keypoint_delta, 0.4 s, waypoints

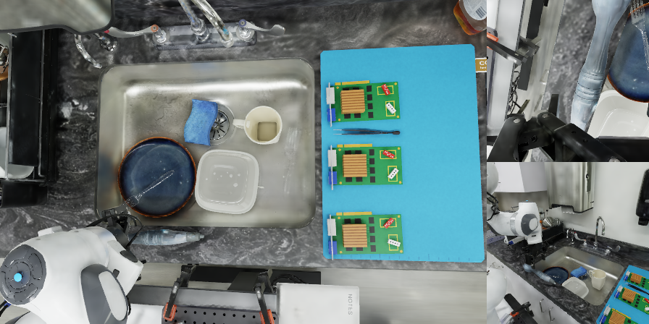R -330 774 -100, 1 100 0, -22 0 97, 88. Camera 865, -13 99 8, 99 13 0

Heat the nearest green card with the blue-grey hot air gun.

R500490487483500498516500503
